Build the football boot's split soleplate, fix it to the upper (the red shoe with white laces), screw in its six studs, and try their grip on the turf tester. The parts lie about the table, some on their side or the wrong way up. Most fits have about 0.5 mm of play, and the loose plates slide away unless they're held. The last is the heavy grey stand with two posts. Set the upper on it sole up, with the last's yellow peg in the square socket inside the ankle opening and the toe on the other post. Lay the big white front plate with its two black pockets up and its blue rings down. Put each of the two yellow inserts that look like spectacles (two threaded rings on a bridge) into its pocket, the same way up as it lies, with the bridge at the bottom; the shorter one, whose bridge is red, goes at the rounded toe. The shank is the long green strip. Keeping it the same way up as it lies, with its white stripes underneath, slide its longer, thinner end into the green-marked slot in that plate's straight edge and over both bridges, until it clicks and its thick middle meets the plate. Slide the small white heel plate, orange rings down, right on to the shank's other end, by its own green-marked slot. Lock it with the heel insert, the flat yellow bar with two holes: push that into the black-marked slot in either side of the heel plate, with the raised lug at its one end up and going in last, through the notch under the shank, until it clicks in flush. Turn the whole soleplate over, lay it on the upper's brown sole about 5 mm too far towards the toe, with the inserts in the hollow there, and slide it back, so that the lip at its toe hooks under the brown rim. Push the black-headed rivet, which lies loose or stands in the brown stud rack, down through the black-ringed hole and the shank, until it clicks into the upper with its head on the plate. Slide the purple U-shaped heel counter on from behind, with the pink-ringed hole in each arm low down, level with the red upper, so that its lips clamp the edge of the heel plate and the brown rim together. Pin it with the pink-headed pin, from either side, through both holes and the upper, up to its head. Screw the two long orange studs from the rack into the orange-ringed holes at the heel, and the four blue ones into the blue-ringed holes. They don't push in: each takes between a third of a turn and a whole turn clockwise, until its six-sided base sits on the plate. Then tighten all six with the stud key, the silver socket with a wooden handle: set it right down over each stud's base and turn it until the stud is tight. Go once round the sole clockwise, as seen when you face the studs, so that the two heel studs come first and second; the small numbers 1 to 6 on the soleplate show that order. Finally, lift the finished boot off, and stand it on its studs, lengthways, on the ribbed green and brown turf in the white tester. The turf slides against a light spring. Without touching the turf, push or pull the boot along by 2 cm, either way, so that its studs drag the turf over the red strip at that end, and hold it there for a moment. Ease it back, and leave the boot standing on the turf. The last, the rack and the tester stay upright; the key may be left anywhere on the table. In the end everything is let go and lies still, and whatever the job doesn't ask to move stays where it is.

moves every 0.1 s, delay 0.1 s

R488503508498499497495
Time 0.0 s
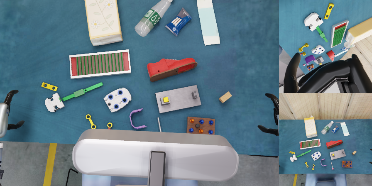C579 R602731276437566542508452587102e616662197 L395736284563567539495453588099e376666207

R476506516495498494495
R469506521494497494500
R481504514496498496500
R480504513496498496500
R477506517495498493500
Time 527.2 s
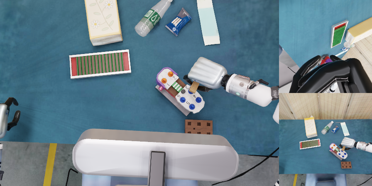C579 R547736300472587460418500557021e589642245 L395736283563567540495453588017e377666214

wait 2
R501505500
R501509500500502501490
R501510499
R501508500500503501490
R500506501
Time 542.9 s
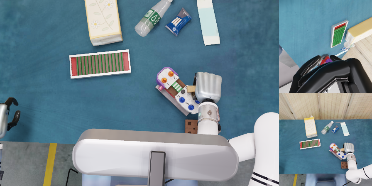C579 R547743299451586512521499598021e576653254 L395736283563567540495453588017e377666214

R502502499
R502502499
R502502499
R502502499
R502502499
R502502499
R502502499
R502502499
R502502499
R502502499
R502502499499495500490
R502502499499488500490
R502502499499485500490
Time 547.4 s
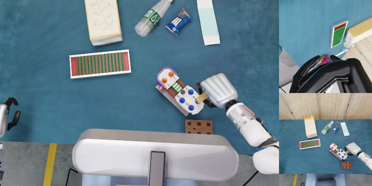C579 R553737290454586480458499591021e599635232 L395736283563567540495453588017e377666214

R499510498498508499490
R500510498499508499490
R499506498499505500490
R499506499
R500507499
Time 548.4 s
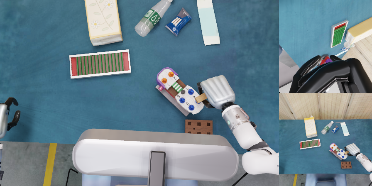C579 R554741291454587485469500595021e597639237 L395736283563567540495453588017e377666214

R500501499500499500514
R499501499500499500512
hold
hold
hold
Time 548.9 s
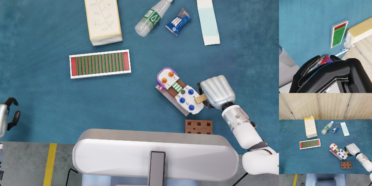C579 R554741290454587485468500595023e598640236 L395736283563567540495453588017e377666214

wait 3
R500502499500495500500
R499504499500490501500
R501505499500487500500
R501504500500486500500
R501502500500492500489
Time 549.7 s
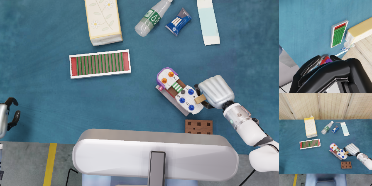C579 R553743290455586477456500590023e599640235 L395736283563567540495453588017e377666214

R502501500501497499489
R501499500501500500495
hold
hold
hold
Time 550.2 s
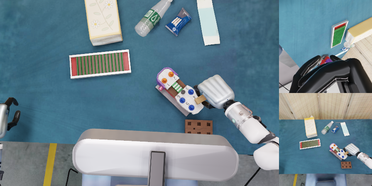C579 R553743290456587476451500587021e600641234 L395736283563567540495453588017e377666214

R501500501500500500484
R500500501500500500484
R500500501500500499484
hold
hold
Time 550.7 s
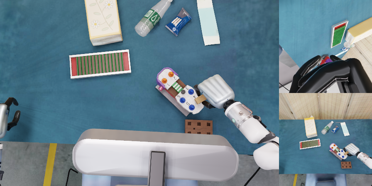C579 R553743290457587476452500587021e600641234 L395736283563567540495453588017e377666214

hold
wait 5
R500500500500508500490
R500500500500515500490
R500501499499520502490
R500501500499520502490
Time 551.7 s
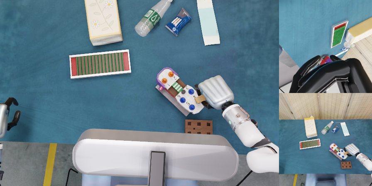C579 R553743290456587481460500592021e599641235 L395736283563567540495453588017e377666214

R501501500499512501490
R501501501500504501490
hold
hold
hold
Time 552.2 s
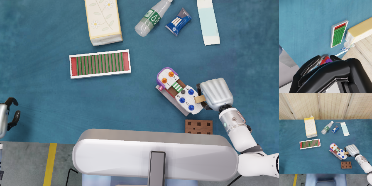C579 R553743290451587488476500597021e598643238 L395736283563567540495453588017e377666214

hold
R501501500500496500490
R501501500500492500490
R501501500500493499490
hold
R501494499
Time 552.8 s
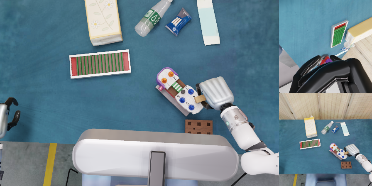C579 R553743290452587484469500595021e598642236 L395736283563567540495453588017e377666214

R501489499
R500483500
R500479500
R499486501
R499495502
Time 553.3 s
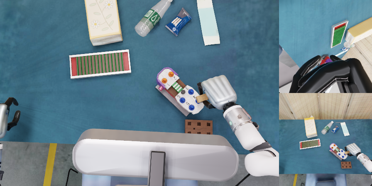C579 R553737290453587484469500595021e598636234 L395736283563567540495453588017e377666214

hold
hold
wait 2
R499504500500491500490
R499508500501482500490
R502511498501478498490
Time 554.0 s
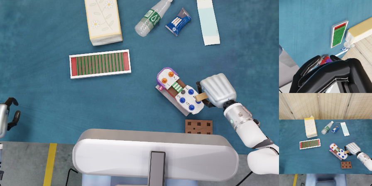C579 R553737291453586481461499592021e598636233 L395736283563567540495453588017e377666214

R501512497501480498490
R500509497501487498490
R500508497500494499490
R500507497
R500505498500500500508
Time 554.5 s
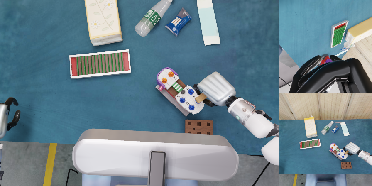C579 R553741290459587472442499581021e601639232 L395736283563567540495453588017e377666214

R499502499
R499501499
hold
hold
R499500499500499500514
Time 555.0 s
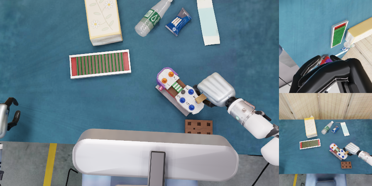C579 R553742290459587472442499582021e601640233 L395736283563567540495453588017e377666214

R499500499500499500512
hold
hold
hold
hold
